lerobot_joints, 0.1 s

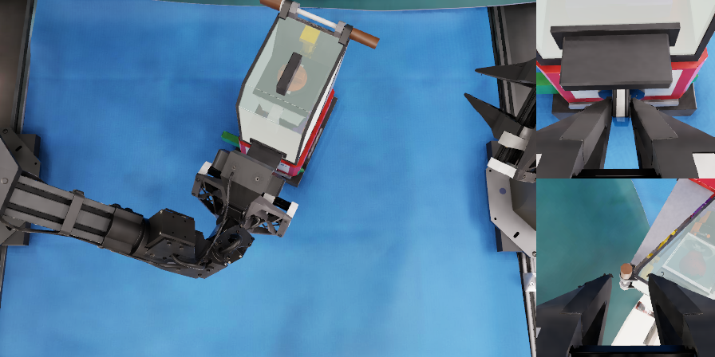R joints 25 -47 44 -50 78 -142, 73 -245 290, 59 53 -61, -80 32 -50, 24. L joints -19 27 14 58 59 -118, 25 6 67, 73 -31 -61, -41 -91 -2, 10. Camera -153 3 790, 22 -1 -97, 1 -100 1
{"right_j1.pos": 25.2, "right_j2.pos": -46.6, "right_j3.pos": 44.3, "right_j4.pos": -50.5, "right_j5.pos": 77.8, "right_j6.pos": -142.3, "right_grip.pos": 35, "left_j1.pos": -19.4, "left_j2.pos": 27.3, "left_j3.pos": 13.7, "left_j4.pos": 57.6, "left_j5.pos": 58.5, "left_j6.pos": -118.2, "left_grip.pos": 15}

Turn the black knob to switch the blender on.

{"right_j1.pos": 25.2, "right_j2.pos": -46.6, "right_j3.pos": 44.3, "right_j4.pos": -50.5, "right_j5.pos": 77.8, "right_j6.pos": -142.3, "right_grip.pos": 37, "left_j1.pos": -19.7, "left_j2.pos": 31.0, "left_j3.pos": 7.4, "left_j4.pos": 53.4, "left_j5.pos": 65.9, "left_j6.pos": -107.4, "left_grip.pos": 0}
